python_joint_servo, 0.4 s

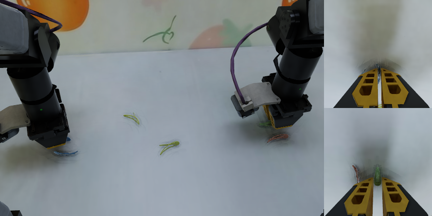R joints 0 101 55 -44 0 -98, 283 -230 16, 0 0 -100, 99 15 0, 13. L joints -2 99 52 -44 0 -108, 265 219 12, -3 1 -100, 96 27 -3, 2. Camera -113 36 530, 65 -5 -76, -7 -100 0
right.servo_j([0.003, 1.761, 0.956, -0.766, -0.001, -1.713])
right.gripper.move(0.013)
left.servo_j([-0.042, 1.732, 0.903, -0.771, -0.003, -1.886])
left.gripper.move(0.002)

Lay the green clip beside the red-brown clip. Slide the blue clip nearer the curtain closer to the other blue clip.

right.gripper.move(0.009)
left.servo_j([-0.040, 1.722, 0.906, -0.769, 0.001, -1.882])
left.gripper.move(0.000)
